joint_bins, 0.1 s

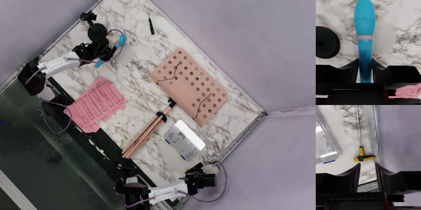R joints -39 97 68 -42 0 -30, 262 -535 72, 26 -21 -94, -17 -97 17, 42. L joints -8 99 64 -19 -5 -8, 407 267 60, 58 2 -82, 3 -100 -1, 35. Camera 326 -212 1408, 5 6 -100, 71 -71 -1

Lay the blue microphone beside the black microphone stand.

128 128 128 129 128 128 123 128 128 127 129 128 128 0
